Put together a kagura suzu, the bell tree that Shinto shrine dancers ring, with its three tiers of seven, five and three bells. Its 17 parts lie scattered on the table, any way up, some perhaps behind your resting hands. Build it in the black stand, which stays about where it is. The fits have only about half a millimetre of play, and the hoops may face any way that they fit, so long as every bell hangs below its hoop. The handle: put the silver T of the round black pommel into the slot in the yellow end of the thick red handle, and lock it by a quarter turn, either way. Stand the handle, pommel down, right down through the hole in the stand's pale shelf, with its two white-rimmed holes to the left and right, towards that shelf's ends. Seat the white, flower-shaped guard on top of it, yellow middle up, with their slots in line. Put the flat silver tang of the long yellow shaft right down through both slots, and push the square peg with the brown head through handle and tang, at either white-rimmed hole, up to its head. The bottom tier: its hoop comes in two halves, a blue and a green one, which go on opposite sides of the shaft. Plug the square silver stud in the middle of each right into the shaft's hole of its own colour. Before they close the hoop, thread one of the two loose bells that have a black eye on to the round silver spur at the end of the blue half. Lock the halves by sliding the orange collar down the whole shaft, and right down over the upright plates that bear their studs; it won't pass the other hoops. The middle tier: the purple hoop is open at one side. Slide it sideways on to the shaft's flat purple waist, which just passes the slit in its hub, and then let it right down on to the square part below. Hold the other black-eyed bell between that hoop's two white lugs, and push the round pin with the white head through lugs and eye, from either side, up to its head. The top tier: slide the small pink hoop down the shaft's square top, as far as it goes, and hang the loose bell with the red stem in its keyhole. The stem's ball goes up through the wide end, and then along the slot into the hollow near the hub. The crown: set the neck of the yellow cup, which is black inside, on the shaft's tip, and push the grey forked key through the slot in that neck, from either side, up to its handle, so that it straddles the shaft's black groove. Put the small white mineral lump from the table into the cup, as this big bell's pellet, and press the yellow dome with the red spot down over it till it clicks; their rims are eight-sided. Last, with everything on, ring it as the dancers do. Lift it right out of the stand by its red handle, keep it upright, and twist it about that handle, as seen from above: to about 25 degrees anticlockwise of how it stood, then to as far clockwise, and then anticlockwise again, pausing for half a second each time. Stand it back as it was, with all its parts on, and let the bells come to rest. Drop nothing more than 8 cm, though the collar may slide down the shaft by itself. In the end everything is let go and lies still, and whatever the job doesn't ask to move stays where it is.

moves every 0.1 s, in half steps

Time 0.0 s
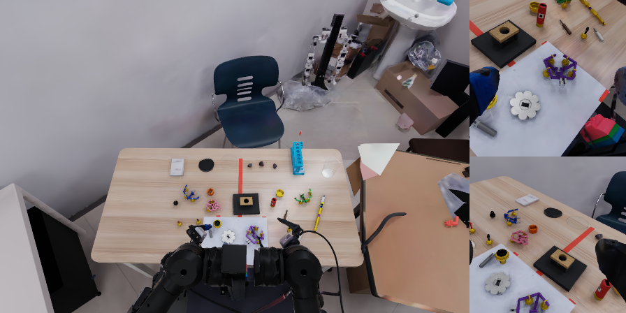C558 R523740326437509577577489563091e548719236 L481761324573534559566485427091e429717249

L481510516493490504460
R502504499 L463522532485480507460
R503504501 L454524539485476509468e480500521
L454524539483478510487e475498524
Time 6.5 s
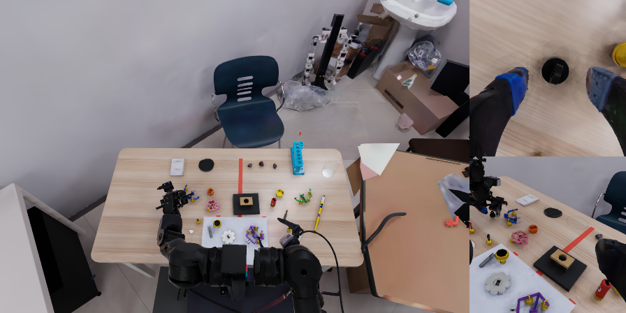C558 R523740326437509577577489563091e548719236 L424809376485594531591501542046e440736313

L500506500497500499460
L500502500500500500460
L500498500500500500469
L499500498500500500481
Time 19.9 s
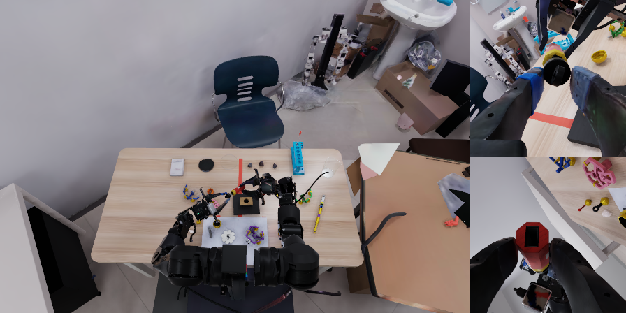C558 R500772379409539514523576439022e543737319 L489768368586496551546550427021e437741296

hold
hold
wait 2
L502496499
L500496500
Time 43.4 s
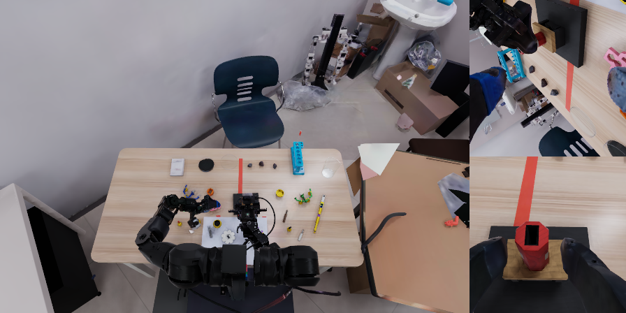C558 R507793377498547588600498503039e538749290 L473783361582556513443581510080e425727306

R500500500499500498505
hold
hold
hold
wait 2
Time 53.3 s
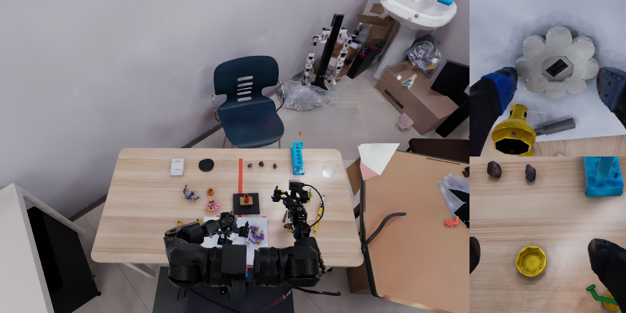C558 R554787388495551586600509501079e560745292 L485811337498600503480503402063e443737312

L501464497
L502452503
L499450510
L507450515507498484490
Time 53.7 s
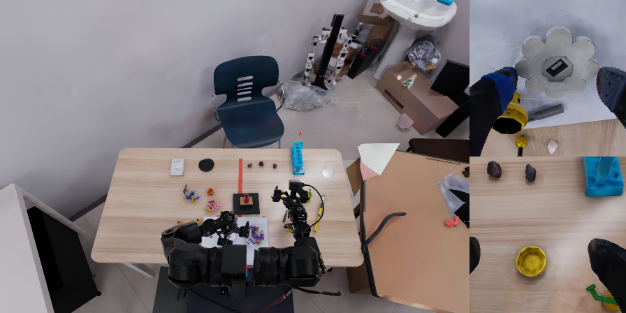C558 R554787388495551586600509501079e560745292 L485805334498600500480500402063e441737312

L511450519511494468490
L508456521511492463490
L511458519510492462490
L512460516510492462490
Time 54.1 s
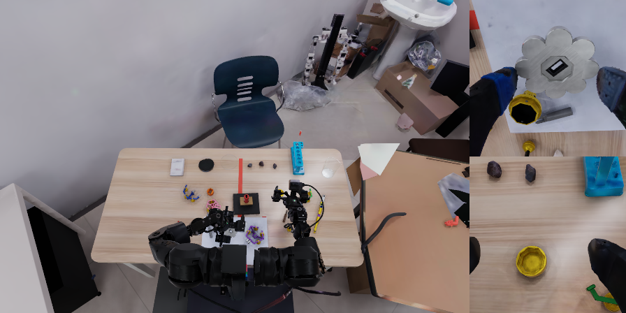C558 R554787388495551586600509501079e560745292 L488796338526596507487511401063e431732308

L510462517511492463490e458468488
L510462517509492464490e461468489
L508462516509492464490
L508462521511490463490
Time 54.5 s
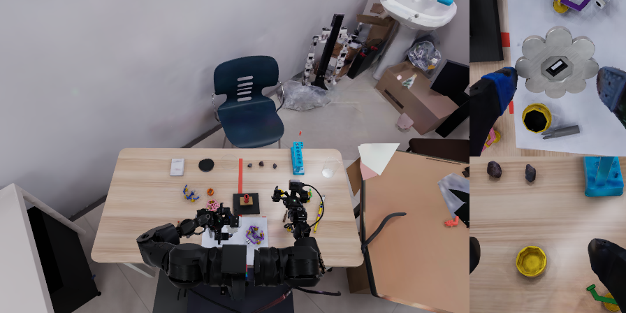C558 R554787388495551586600509501079e560745292 L491789341550585515498518402063e424727304

L506466517509490464490
L506466517509492464490
L506464517509492464490
L504466519510490466490
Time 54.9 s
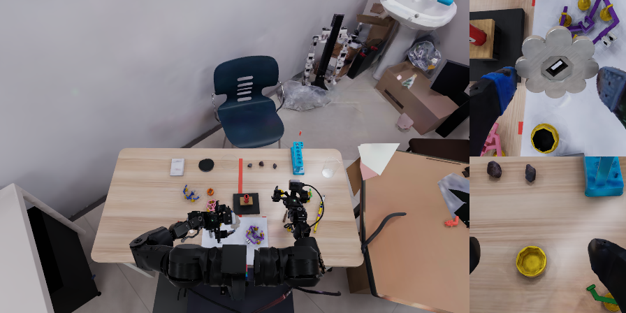C558 R554787388495551586600509501079e560745292 L493783343568570521507522403063e421725301

L504468519510490466490
L506468517507490465490
L506466517507490465490
L506466517508490463490
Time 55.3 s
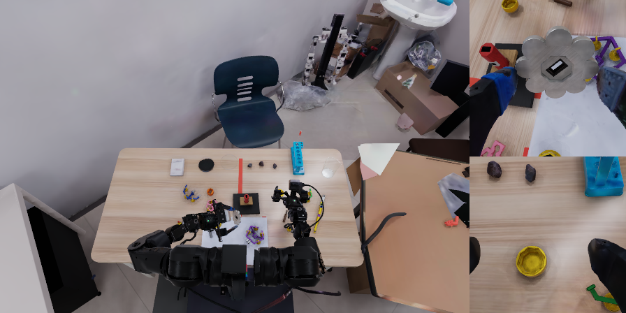C558 R554787388495551586600509501079e560745292 L496776346584546530521524405063e420725298

L506466517508490463490
L504468519507490465490
L509466518509490464490
L509466518509490464490
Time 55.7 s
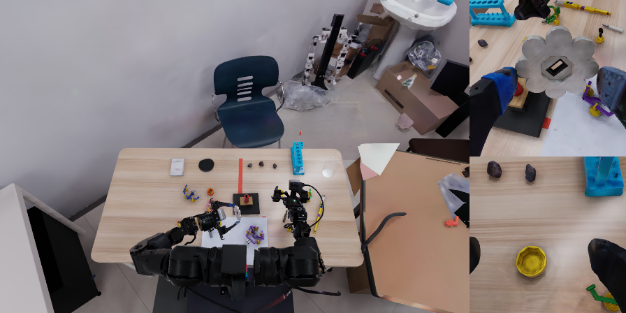C558 R554787388495551586600509501079e560745292 L498769349590521537533522408063e421727296

L509466518508490463490
R487490487500496507508 L507466519508490463490
R475480473498494515508 L506466517508490463490
R467472468498492520505 L506466517508490463490
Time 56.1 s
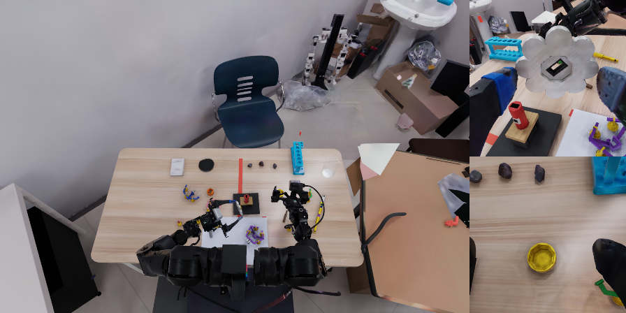C558 R551784386489551585599516503086e561745289 L500762351590494543543516411063e426732296

R466472467498490520500 L507466519508490463490
R461466463498488524500 L507468519506490464490
R456460458497488530500 L506468517507490465490
R469472472500492519500 L503478512505492478490
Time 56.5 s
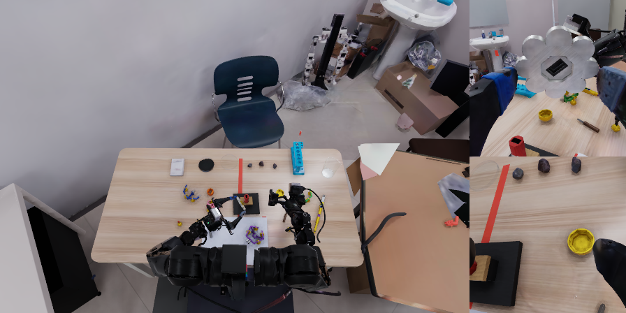C558 R544778379474550583594533510087e562744282 L503756354583471547551508414063e432738296

R468470470499492517500 L503480512504492479490
R459464462497490525500 L502472515507492473490
R464466468499490522500 L504476511504494476490
R466468467499490522500 L501488509503496489490
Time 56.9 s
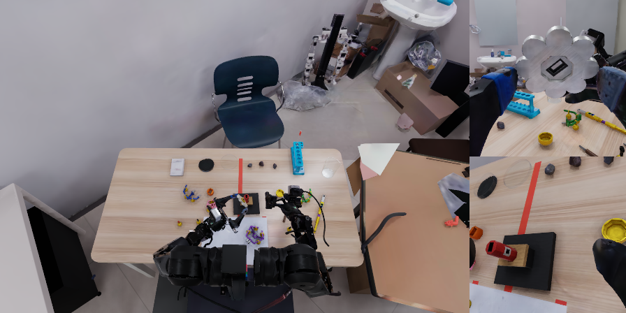C558 R537772373462546580587547514087e563744277 L504753355576458549555502417063e436740297

R459462459498488527500 L497494507
R465468465498490520500 L496496505
R465470465498490520500 L498494504
R457462460498488527500 L499494505
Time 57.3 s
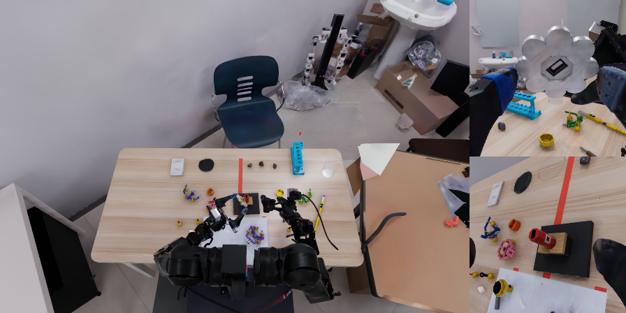C558 R530766366449539576576562519087e563743273 L503753355576458550556502417063e437741297

R466468467499490522500 L499494505
R464468468499490522500 L499496503
R456462461498490527500 L501496502
R461468465497490523500 L501496502
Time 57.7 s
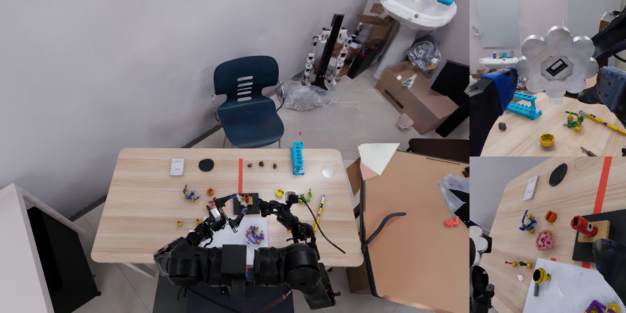C558 R523759360438531572564574523087e562742268 L503753356576458550556502417063e437741297

R461468465497490523500
R456462461498490527500e468504475
R459466466498490524500e462508476
R466470474499492522500
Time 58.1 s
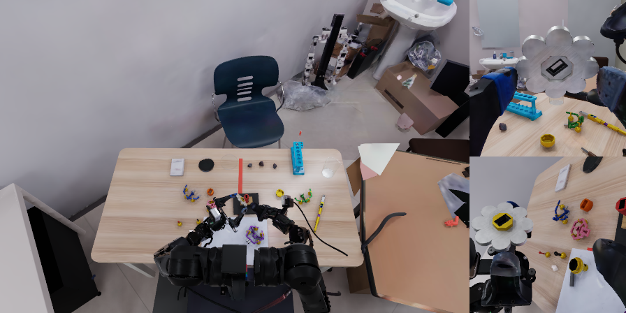C558 R515753353428522566549583525087e558742264 L503753356576458550556502417063e437741297

R472472477500494519500
R472476477499494517500
R478484483497496511500e469506488
R482488490500496507500e465508493
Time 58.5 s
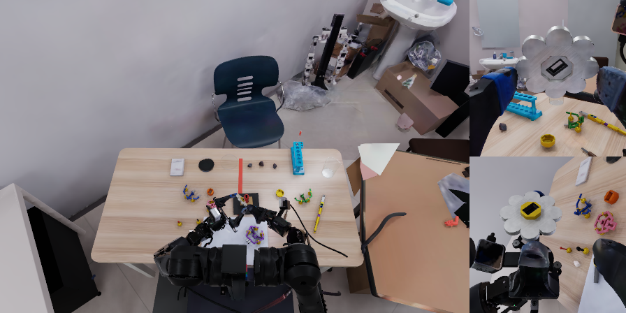C558 R511750349424516563540588526087e555742263 L503753356576458550556502417063e437741297

R487486494501498509500
R493492500
R497494502
R491498505502502499500e477508504
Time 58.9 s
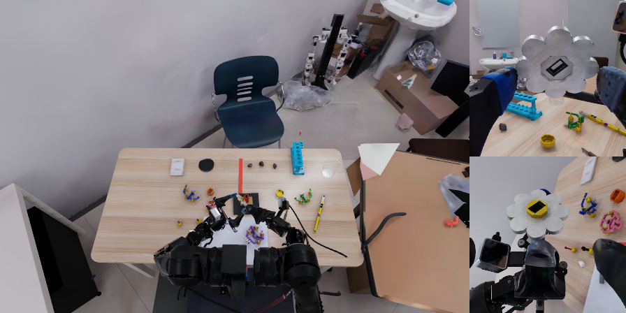C558 R510749349423515563538589526087e553743262 L503753356575458550556502417063e437741297

R488498507e474510507
R487496513
R488496514
R487498513
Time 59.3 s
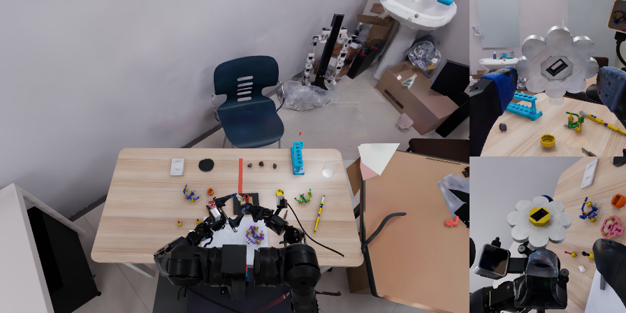C558 R508749351424514563539588527087e550744264 L503753356575458550556502417063e437741297

R491502508
R493500504
R497498502
hold
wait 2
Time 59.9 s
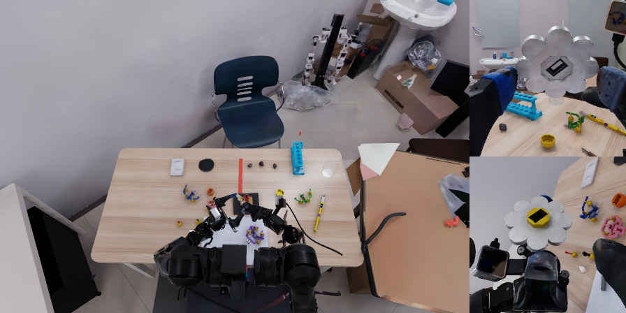C558 R507749351424514563539588527087e549745264 L503753356575458550556502417063e437741297

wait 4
R500502500
R500504500
hold
R501502502
R496502505
R491504508
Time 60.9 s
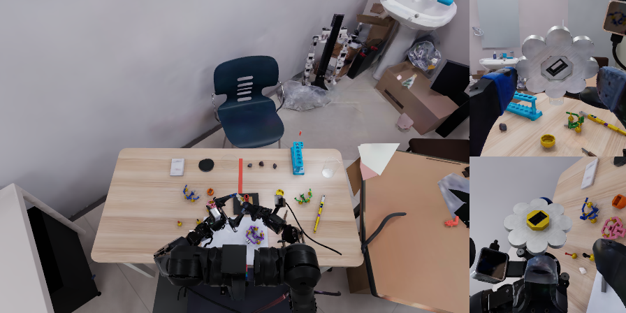C558 R507749352424514563539588527087e548745265 L503753356575458550556502417063e437741297

R484504512
R480504514
R482502513
R489502509
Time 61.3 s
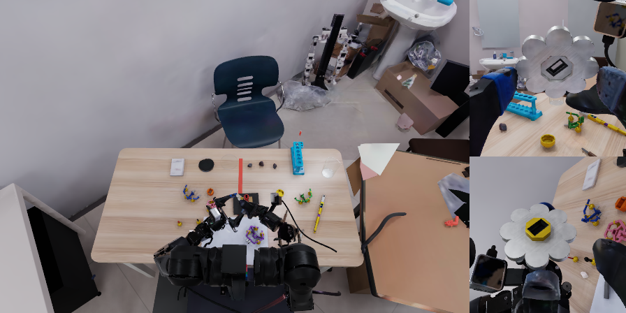C558 R503750355424514563538588527087e547746267 L503753356575458550556502417063e437741297

R491504508e511502510
R491504508e512502512
R488506507
R490506511
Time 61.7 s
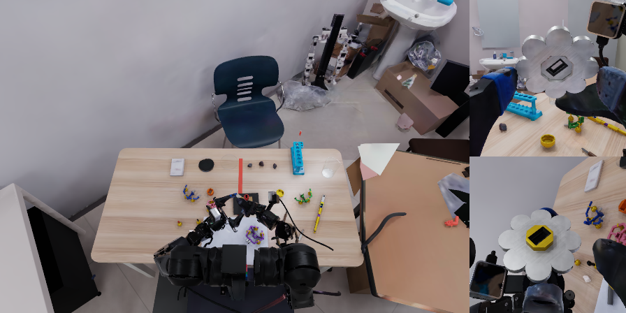C558 R501750356424513564538589527087e547747269 L503753356575458550556502417063e437741297

R492504510
R496502505498500501460
R498502501498500501460
R500504500498500501460
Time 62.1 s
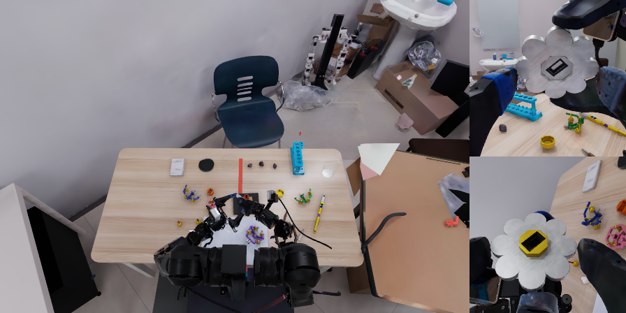C558 R501750357424514564539588527063e547747270 L503752356575457550556502417063e437741297

R500502500500500500460
R500502500500500500460
R500502500498500501460
hold
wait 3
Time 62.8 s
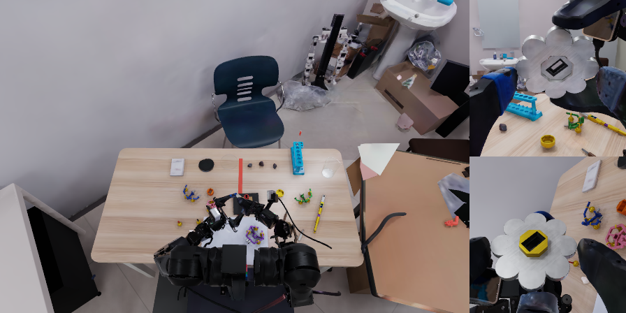C558 R501750357424514564539588526063e547747270 L503753356575457550556502417063e437741297

L499500498500502500514
L499500498500500500513
L500500500500500500511
hold
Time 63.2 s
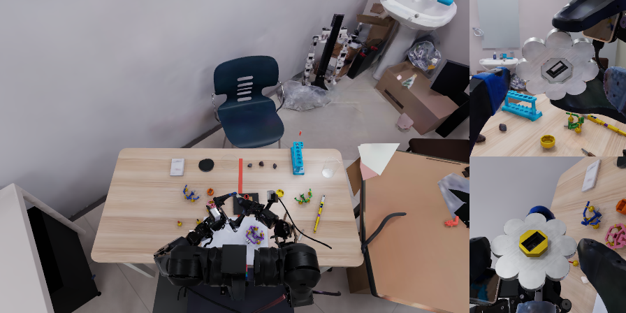C558 R501751357424514564539589526063e547747270 L503753356575457550556502417074e437741297

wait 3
L488508491499500503500
L480514486
L478516483
L486514485
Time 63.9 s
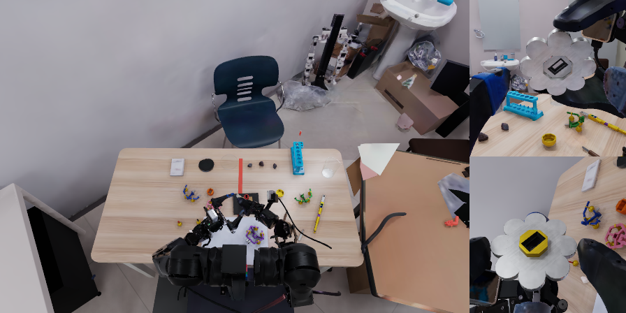C558 R501751357424514564539589526063e547747270 L500753354575457550556502417074e436740296

L488514488
L487512489
L487514489
L487514489
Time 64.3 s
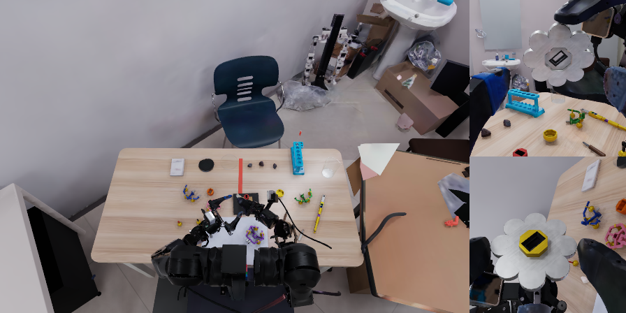C558 R501751357424514564539589526063e547747270 L498754353575456550557503418074e435740295

L488512488
L488512488
L494510490
L496508493
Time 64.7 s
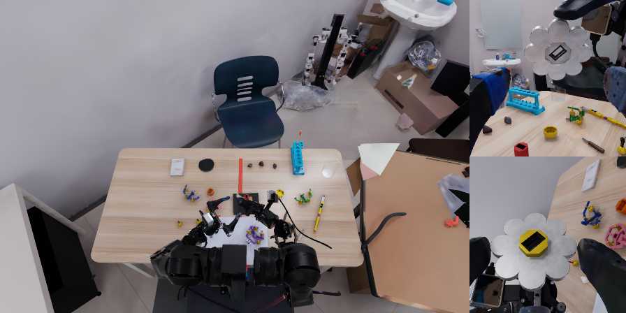C558 R501751357424514564539589526063e547747270 L496755352575457550557503418074e434740295

L500506496
L500506496
L500506496
L500506496
L500504496
hold
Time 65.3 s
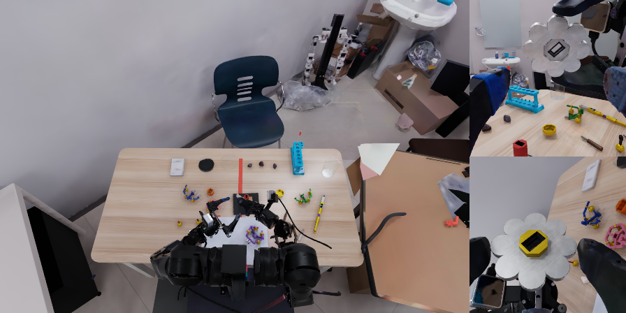C558 R501751357424514564539589526063e547747270 L496756352575457550557502418074e434740295

hold
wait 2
L489506493
R498500501 L477512486
L477524500495498508506
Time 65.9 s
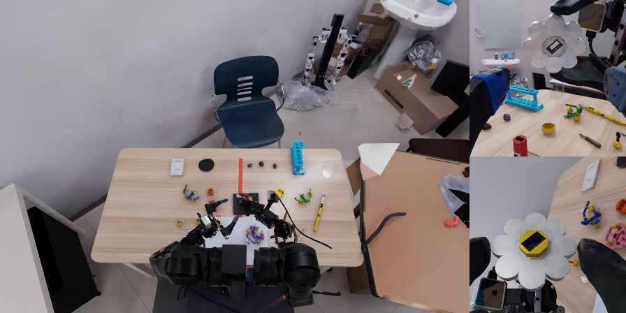C558 R501751357424514564539589526063e547747270 L494757350575457550556502417075e433739294

L481526519492496514506
Re513498502 L480536537488494523500
Re515498502 L478546548484490531500
L478548557483488534500
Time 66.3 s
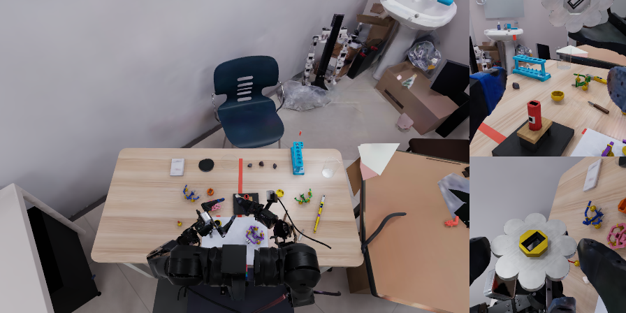C558 R500751357424514563538589526063e548747271 L490767355579477556559504419080e432738295

L479546555485490533500
L478544557485490533500
L477546558486488534500
R503508505508498493490 L480544556485490533500
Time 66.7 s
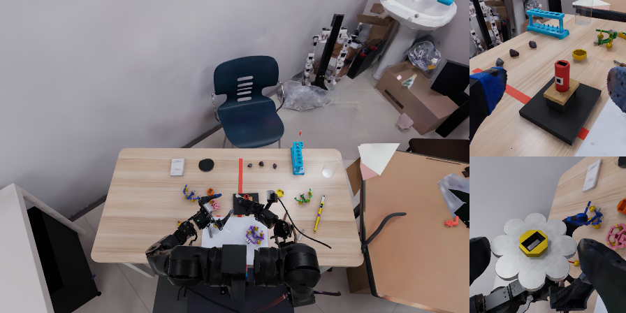C558 R500751358424514564538588527063e549747271 L487777365578503562562509422080e431736298

R504516511512496486490 L482544555485490533500
R505520513515496482490 L489524537491492520500
R504520514515496482490 L497504518499496505500
R506524517515494479490 L501498506
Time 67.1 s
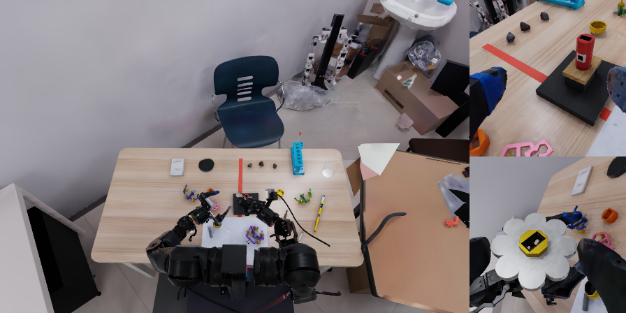C558 R501754360424517563548580536063e550747274 L484782370575516564563512423080e431736300

R506530522519492477490 L500496507
R507532524521492473490 L500496507
R507536524522492471490 L500496507
R507534524525492471490 L501496506
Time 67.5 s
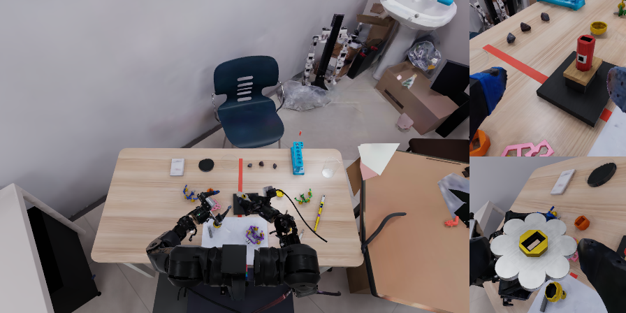C558 R502761365425522562560563550063e552748279 L485782370575516564563512424080e431736300

R508534525523492472490 L500498504
R507536526522494471490
R507534526522494471490e522494533
R504534523521492473490e525492534
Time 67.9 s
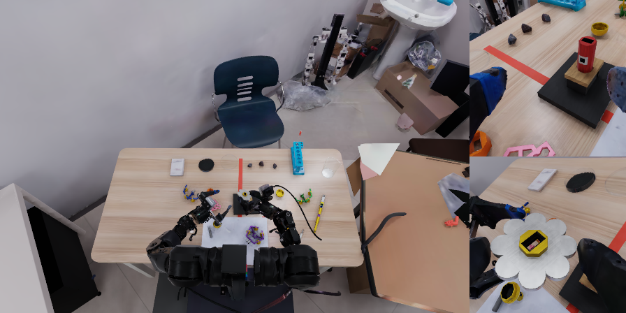C558 R503767370428527564568541561063e554747285 L485782371575516565564512424080e431736301

R507538524522490471490
R507538524522492471490
R507536524522492471490
R507536524521492473490
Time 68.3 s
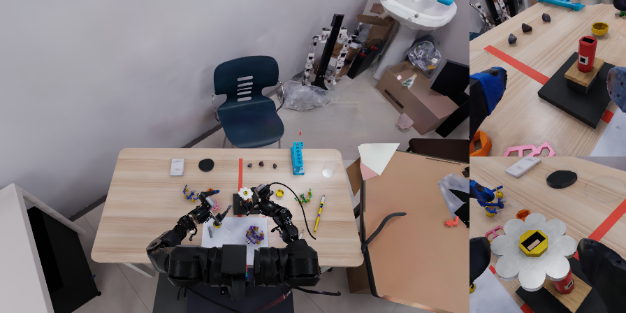C558 R505774374430531565571515569063e556746291 L485782371575516565564512424080e431736301

R507534524520494474490
R505526516513496483490e513490525
R503520510507498489490e512492521
R504522507507496489490
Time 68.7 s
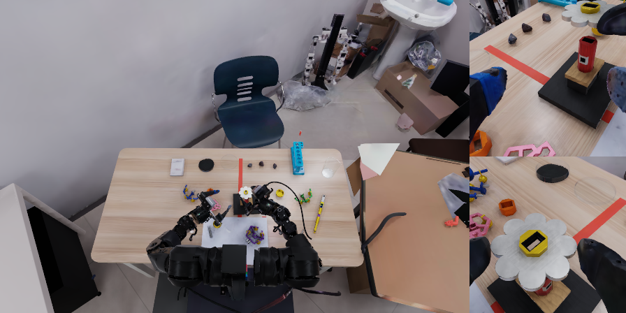C558 R505779377432533565569500572063e558745295 L484782371575516565564512424080e431736301

R502520503504498495490
R501520502
R500518500
R497516499
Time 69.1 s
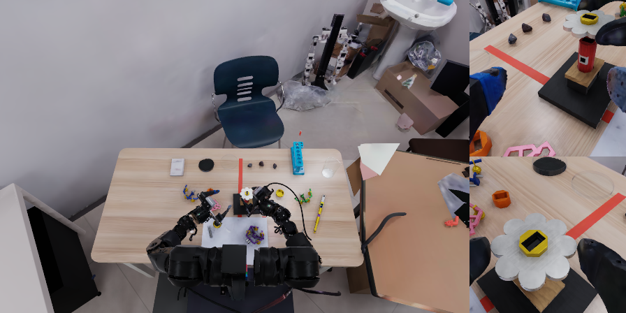C558 R506783377433534566569499572063e557745297 L484782371575516565564512424080e431736301

R495514499
R495512499
R495506499
R496502500
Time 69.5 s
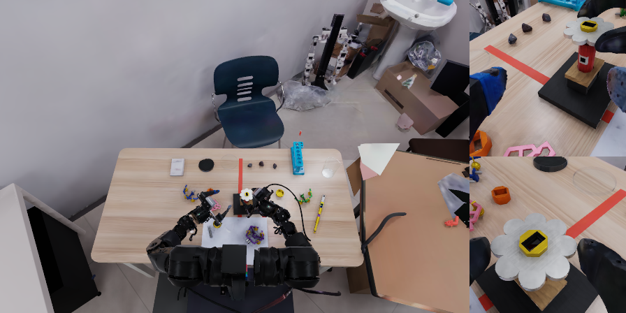C558 R506785377433534566569499572063e557745297 L484782371575516565564512424080e431736301

R496500500
R496500500
R495500499
R496500500
hold
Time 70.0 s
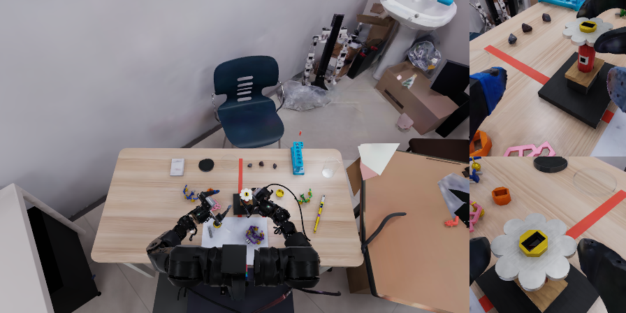C558 R506785377432534566569499572063e556745297 L484782371575516565564512424080e431736301

hold
hold
R499506498
R501512497
R501512497497498499490
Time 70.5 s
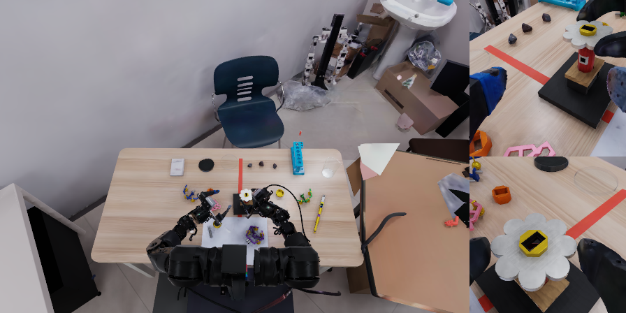C558 R506786377432534566569499572063e556745298 L484782371575516565564512424080e431736301

R502506499
hold
hold
hold
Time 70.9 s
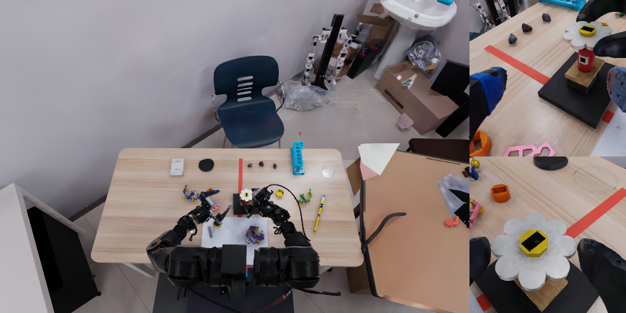C558 R506786377432534565569499572063e556745298 L484782371575516565564512424080e431736301

R501506495
R502510492498500501490
R502510492
R501506497
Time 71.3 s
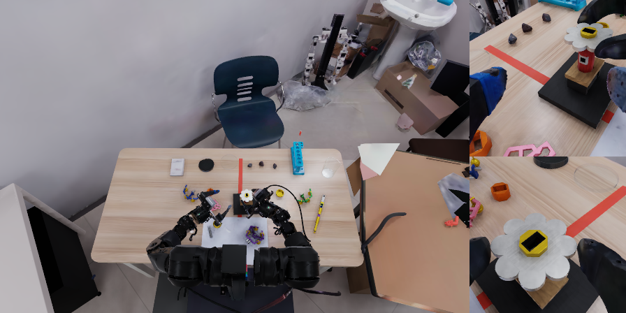C558 R506787377432534565569499572063e556745298 L484782371575516565564512424080e431736301

R498502501
R497504499
R497506499
R499508498
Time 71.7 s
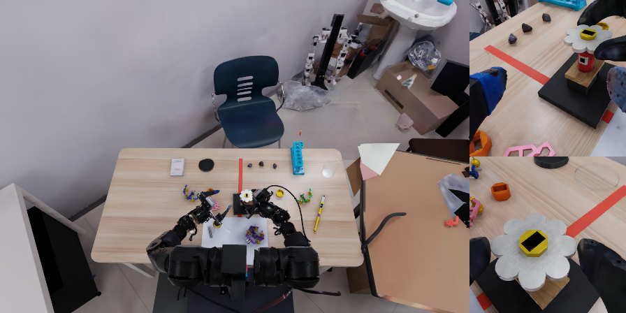C558 R506788377432533565569500572063e556745298 L484782371575516565564512424080e432736301

R499508498
R501508497
R501508497
R501508497
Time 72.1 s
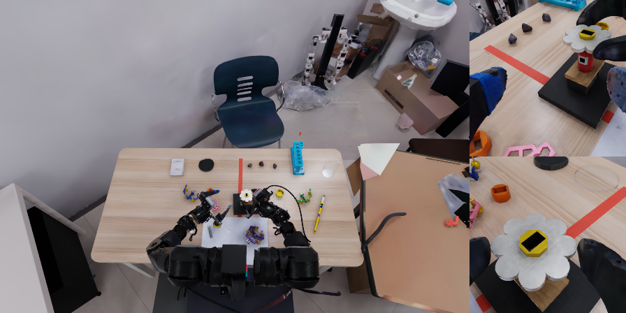C558 R506787377432532566569500572063e555745299 L484782371575516565564512424080e432736301

R501508497
R501508495
R501508495
R501506497
hold
R501504497
R501504497
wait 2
R503504498494500494490
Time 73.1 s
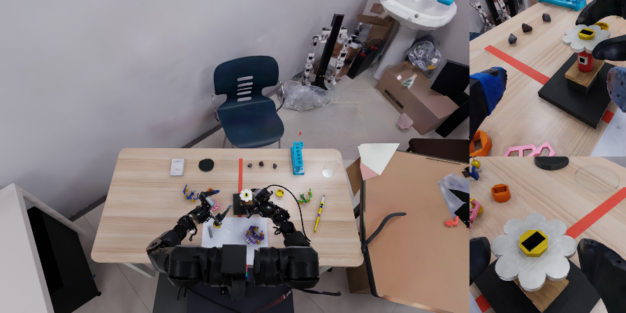C558 R505788378432534565569500573063e555745299 L484782371575516565564512424080e432736301

R505506497489502490490
R506502499494504494490
hold
R503500498
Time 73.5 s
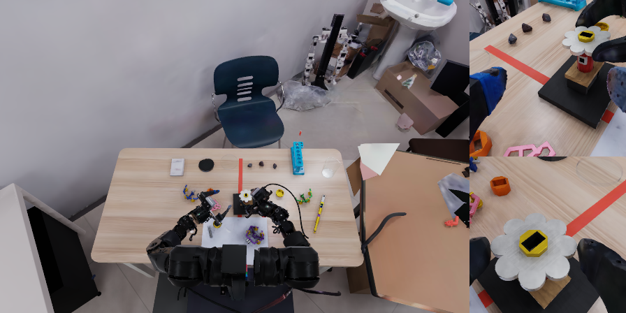C558 R505788377433539564569499572063e555745298 L484782371575516565564512424080e432736301

hold
hold
hold
hold
